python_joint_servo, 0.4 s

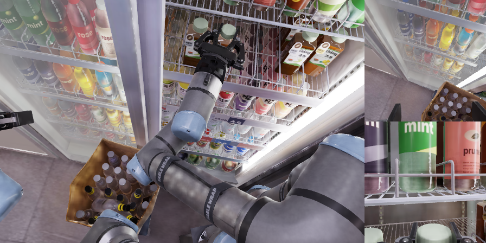R joints -52 -93 -128 50 20 -9, 546 -282 173, 84 -54 6, -54 -84 0, 41. L joints -44 -54 -110 -85 69 41, 379 278 139, 49 -1 -87, 1 -100 1, 88. Camera 85 -12 695, 38 -16 -91, -19 -98 9
right.servo_j([-0.910, -1.620, -2.231, 0.878, 0.350, -0.162])
right.gripper.move(0.041)
left.servo_j([-0.767, -0.939, -1.928, -1.483, 1.208, 0.717])
left.gripper.move(0.088)

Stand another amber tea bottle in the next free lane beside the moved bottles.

right.servo_j([-0.832, -1.555, -2.300, 0.949, 0.326, -0.228])
right.gripper.move(0.055)
